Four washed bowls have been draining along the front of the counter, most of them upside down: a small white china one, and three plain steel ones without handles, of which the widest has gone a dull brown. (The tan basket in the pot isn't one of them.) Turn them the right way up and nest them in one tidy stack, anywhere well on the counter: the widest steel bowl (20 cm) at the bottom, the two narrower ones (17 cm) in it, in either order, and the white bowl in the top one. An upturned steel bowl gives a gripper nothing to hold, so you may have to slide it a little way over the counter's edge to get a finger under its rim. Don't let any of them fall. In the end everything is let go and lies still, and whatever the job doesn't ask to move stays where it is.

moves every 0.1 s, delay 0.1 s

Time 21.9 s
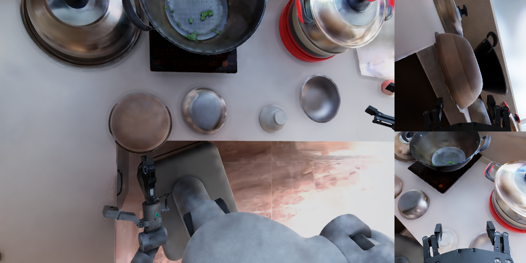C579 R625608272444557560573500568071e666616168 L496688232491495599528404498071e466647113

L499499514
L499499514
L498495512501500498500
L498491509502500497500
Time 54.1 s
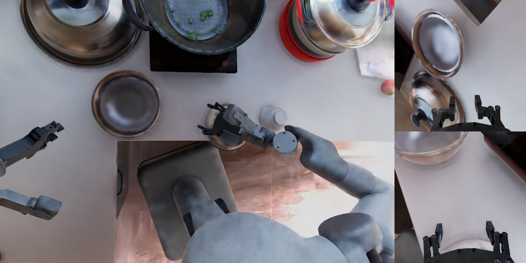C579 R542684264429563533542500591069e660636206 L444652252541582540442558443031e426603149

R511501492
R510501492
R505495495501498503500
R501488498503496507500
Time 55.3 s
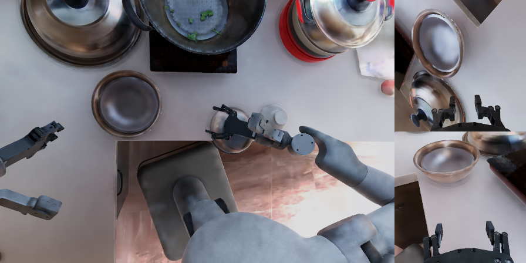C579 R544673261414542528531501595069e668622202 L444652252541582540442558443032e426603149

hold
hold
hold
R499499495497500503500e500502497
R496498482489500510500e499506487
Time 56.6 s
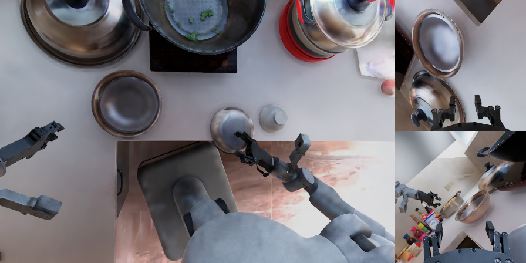C579 R564659244418480553528568568069e662622164 L444652252541582540442558443032e426603149

R558503487497523505500e485474461
R537503490499514501500e490483477
R516503495499506500500e495493491
R504501499
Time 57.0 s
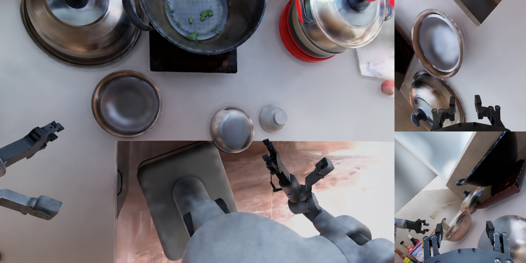C579 R584659240437477574539572557069e657614150 L444652252541582540442558443032e426603149

hold
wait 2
R503509498496503504500e495504495
R505533491484509514500e483515486
R500557479473514527500e469528477
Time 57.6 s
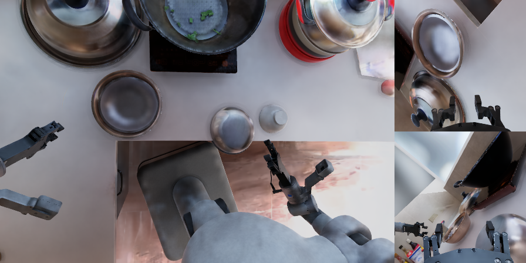C579 R585662239441478578538578551069e654615148 L444652252541582540442558443032e426603149

R487565468470516536500e459536475
R474556466474514536500e458535480
R474535476484509526500e470524489
R485513490494504511500e486511496
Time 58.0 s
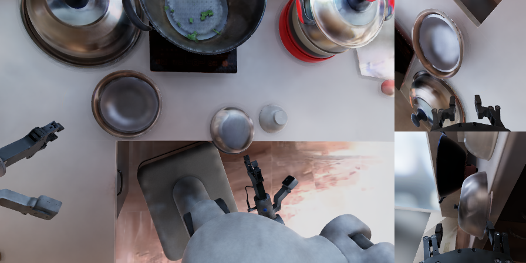C579 R581685228466489594503599513069e641626140 L444652252541582540442558443032e426603149

R495502499
hold
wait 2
R497499506
R496499511501499501500
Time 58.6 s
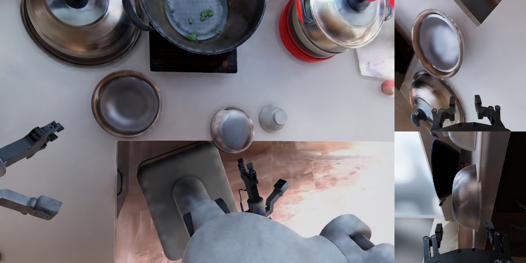C579 R578687226469490595497600509069e638629140 L444652252541582540442558443032e426603149

R495498513
R495499513502500501500
R495499513
R495500514502500501500
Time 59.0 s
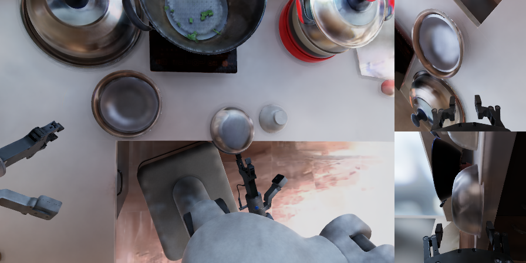C579 R576687231469488594496599511069e638631141 L444652252541582540442558443032e426603149

R496498513
R496497513501499501500e495505500
R498497508e495502498
R500493504502501501500
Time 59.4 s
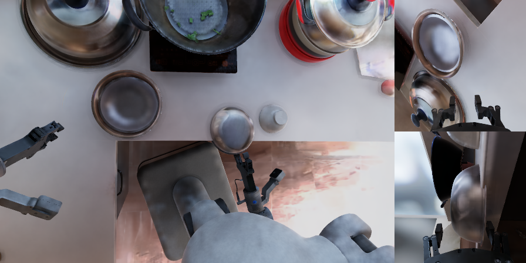C579 R574686236468487594495599512069e637634142 L444652252541582540442558443032e426603149

R500489502
R500486502502500500500
R501486500
R501486500502500500500
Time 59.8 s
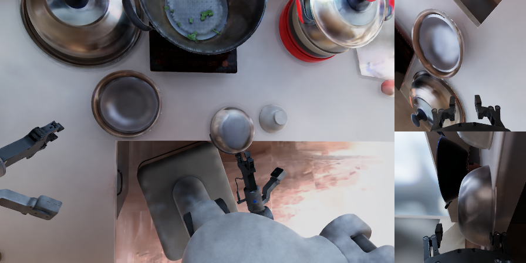C579 R574682237469484594494599515069e636633141 L444652252541582540442558443032e426603149

R501486500
R501486500502500501500
R501486499
R501491500
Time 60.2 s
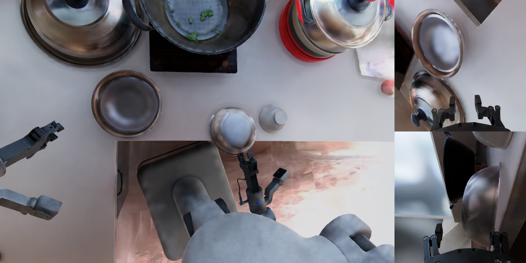C579 R574677237469482593493598517069e638631140 L444652252541582540442558443032e426603149

R500497500
hold
hold
R500495503504499501460
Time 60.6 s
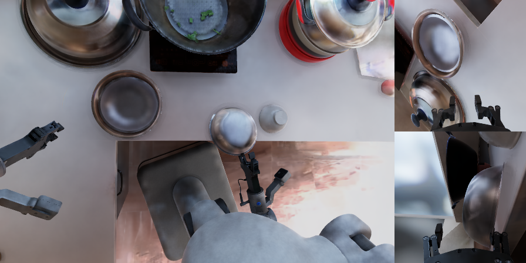C579 R574675237469482593493598517069e638630140 L444652252541582540442558443032e426603149

R498491507507500502460
R497489510507500502460
R497488509507500502460
R498488509507500502472
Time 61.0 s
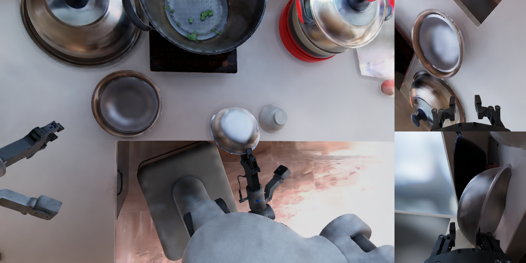C579 R574672239470473591491596525020e637633142 L444652252541582540442558443032e426603149

R498489509507500502488
R498490509507500502490
R497490509507500502491
R497490509505500502492
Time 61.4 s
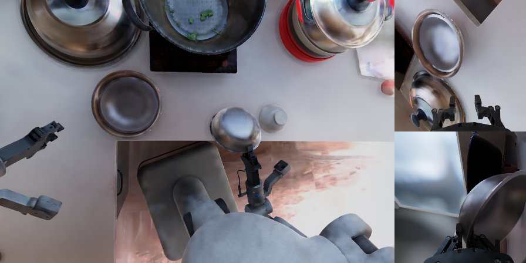C579 R573666242470463588488593535008e636637143 L444652252541582540442558443032e426603149

R497490509504500502493e492507500
R497490509503500501494e493505499
R498490510503500501495
R498489510
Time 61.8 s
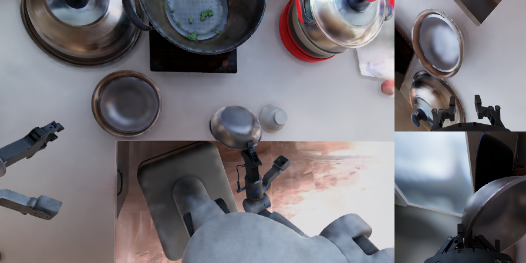C579 R571662246471457586487590541004e634640144 L444652252541582540442558443032e426603149

R498488509502499501497
R499493505
R499490504502495501497
R498486503501490500497
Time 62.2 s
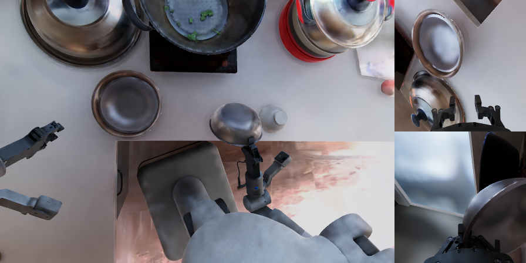C579 R571659249470456584485590542003e635640146 L444652252541582540442558443032e426603149

R499488502501492500497
R500489500501489500497
R499487500501484500497
R500489500501488499497
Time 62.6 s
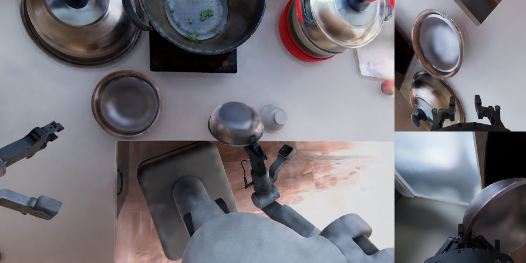C579 R570653249455454577477589539003e643637150 L444652252541582540442558443032e426603149

R500489499500488500497e517489510
R499486499500484501497e521487514
R500489500501489500497
R500495500501496499497
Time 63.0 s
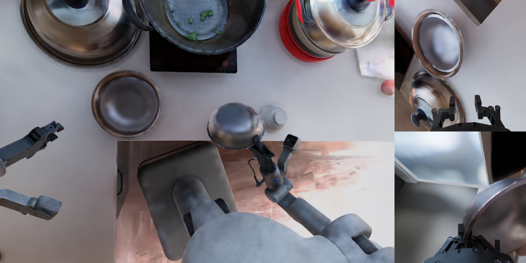C579 R570650249444454569471589535003e650633155 L444652252541582540442558443032e426603149

hold
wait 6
R499499500e500501501
R495497499502499500497e499504503
R488495499505497500497e497509506
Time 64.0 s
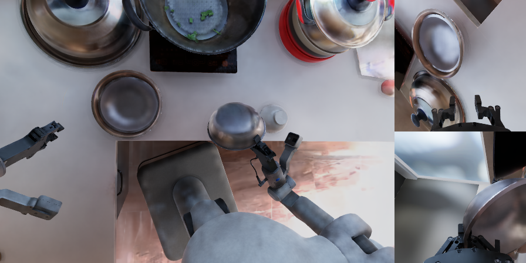C579 R569649249442454567471589535003e652633156 L444652252541582540442558443032e426603149

R481492498508496500497e495515510
R476489497511496500497e494519513
R471486496513495500497e492522517
R466483494515493500497e490525521
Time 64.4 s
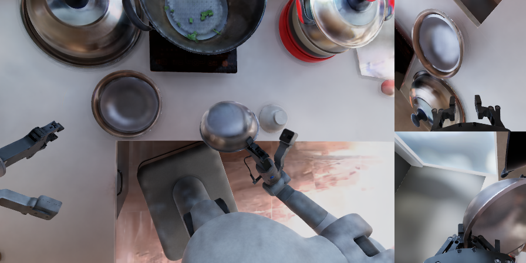C579 R561645248437447557469584544003e650639161 L444652252541582540442558443032e426603149

R462480491518492500497e488527525
R459479489521492500497e486529530
R457478485523491500497e484529534
R455477481525491499497e482527539
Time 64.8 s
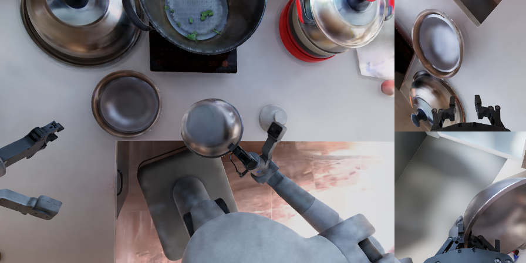C579 R545638243431436534464571561003e646649171 L444652252541582540442558443032e426603149

R454478477528490499497e480525543
R454480474530490499497e478523548
R456484471532490499497e476519552
R458488468534489499497e475514555
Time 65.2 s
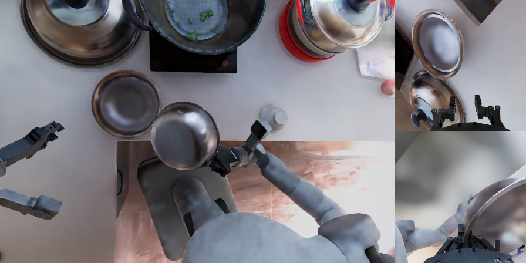C579 R524630230426434491455539580003e637658191 L444652252541582540442558443032e426603149

R460494467536489499497e474509558
R463500468537489499497e473502560
R466508470539489498497e473496560
R470515475540490497497e473489560
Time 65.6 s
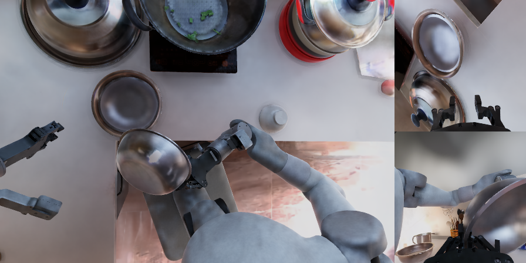C579 R511631218428450452444503583003e629660211 L444652252541582540442558443032e426603149

R474521483541491498497e474482558
R477528491542491497497e474476557
R480532501542491496497e475471554
R484533512542492496497e476466550
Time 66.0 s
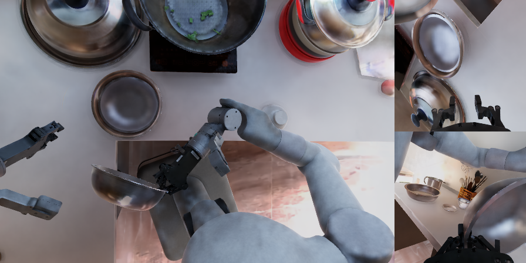C579 R501643212434492425432462564003e620653233 L444652252541582540442558443032e426603149

R487532523541492497497e478461546
R490530534540493496497e480458541
R492527544540494495497e482456536
R495520552539495495497e484454531
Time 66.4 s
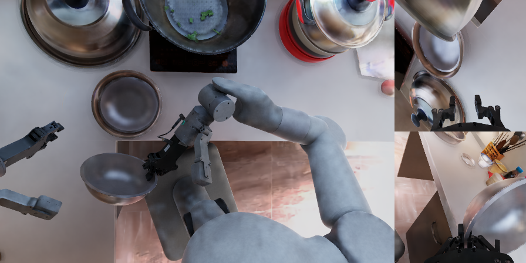C579 R497657223443541429424441527003e612638251 L444652252541582540442558443032e426603149

R497513558537496495497e486454526
R499506561534496495497e488455521
R500500562532497495497e489457517
R501494561530498495497e492459513
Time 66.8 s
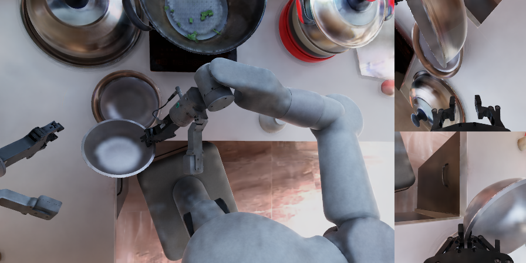C579 R497663246452576456418443492003e607621260 L444652252541582540442558443032e426603149

R503489556526499495497e493463510
R503486551523499496497e495467507
R503485544519499497497e496472505
R503485535515499497497e497478503
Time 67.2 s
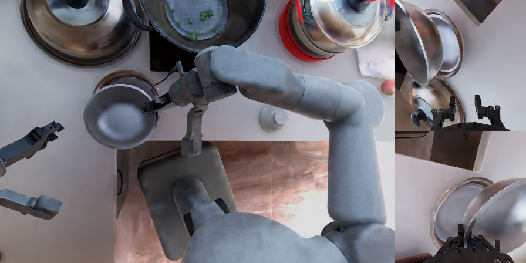C579 R499660268459590485414456472003e605607264 L444652252541582540442558443032e426603149

R502488525511500498497e498484502
R500493515507500499497e499490501
R499497506e499496500
R499499502
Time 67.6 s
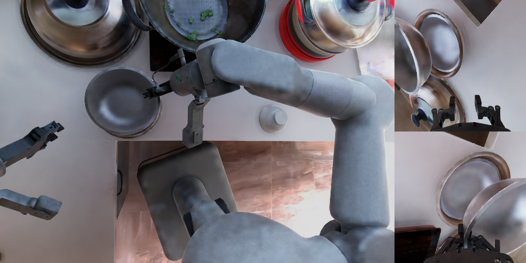C579 R500656277461592497413463467003e604602265 L444652252541582540442558443032e426603149

hold
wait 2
R498522502e499509499
R497565503e497525497
R501580498e497531496
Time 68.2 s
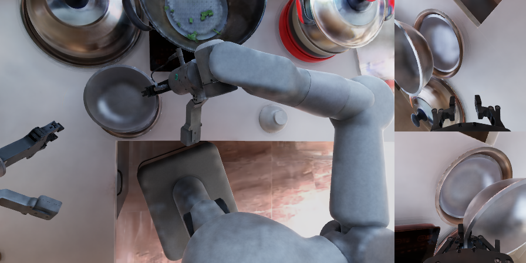C579 R499662279460592500414462466003e604603265 L444652252541582540442558443032e426603149

R504549494498500498497e498519497
R501512496
hold
hold
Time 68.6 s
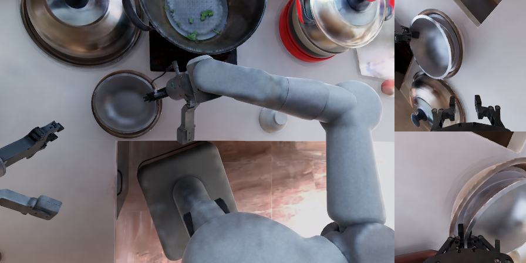C579 R500678278461592498413463466003e603610264 L444652252541582540442558443032e426603149

hold
R500499500499500500516
R500498500499500500516
R502494501500500500513
R503490500
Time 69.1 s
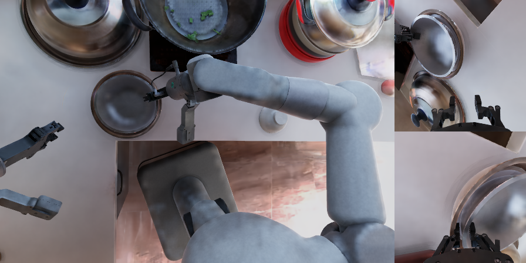C579 R500678278461592498413463467016e604610264 L444652252541582540442558443032e426603149

R503486501
R502485501e503484502
R501488501e502483502
R502488502
